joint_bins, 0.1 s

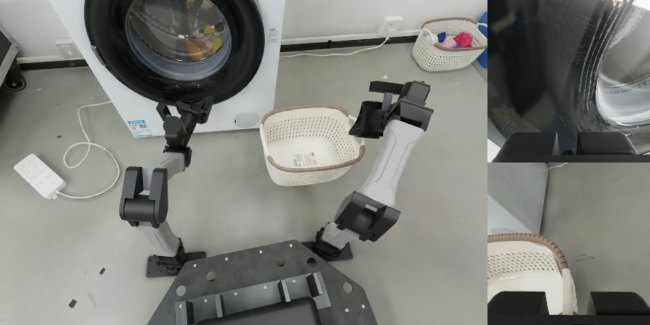R joints -34 83 99 -74 -33 -20, 287 -348 285, 68 20 -71, 2 -97 -26, 8. L joints -9 99 54 58 15 -85, 478 83 285, 89 -41 21, -25 -4 97, 0. Camera -180 18 950, 51 -3 -86, -8 -100 -2

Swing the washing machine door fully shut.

128 128 128 128 128 128 0 128 128 128 129 128 128 0
